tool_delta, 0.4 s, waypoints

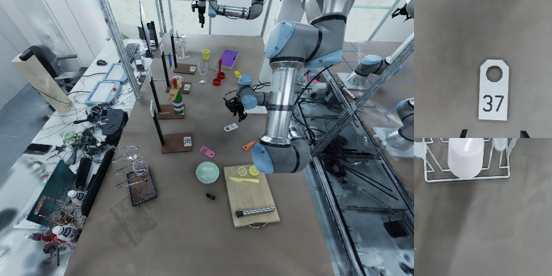R -42 762 1958, -4 100 5, -25 -6 97, 88. L 230 906 845, 2 100 1, -49 0 87, 60. Camera 996, 2 80 59, 100 -2 0

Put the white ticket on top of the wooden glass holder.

L499505519500502500501
